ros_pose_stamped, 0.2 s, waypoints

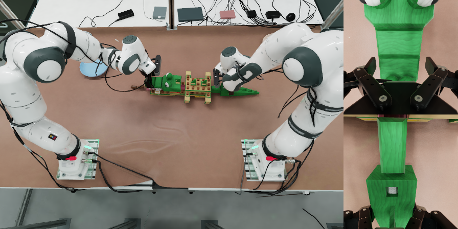R 387 -378 36, -2 -25 -97, 100 -6 0, 59. L 420 112 84, -2 -22 -98, -100 6 0, 88. Camera -268 -27 1087, 42 2 -91, 0 -100 -2
right_pose: {position: {x: 0.3869, y: -0.3779, z: 0.0362}, orientation: {x: 0.722, y: 0.680, z: -0.095, w: 0.087}}
right_gripper: {position: 0.0594}
left_pose: {position: {x: 0.4195, y: 0.1122, z: 0.0841}, orientation: {x: 0.681, y: -0.724, z: 0.074, w: 0.080}}
left_gripper: {position: 0.0880}

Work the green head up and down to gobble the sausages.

right_pose: {position: {x: 0.3893, y: -0.3740, z: 0.0349}, orientation: {x: 0.721, y: 0.680, z: -0.097, w: 0.089}}
right_gripper: {position: 0.0189}
left_pose: {position: {x: 0.4205, y: 0.1149, z: 0.0734}, orientation: {x: 0.681, y: -0.725, z: 0.074, w: 0.080}}
left_gripper: {position: 0.0886}
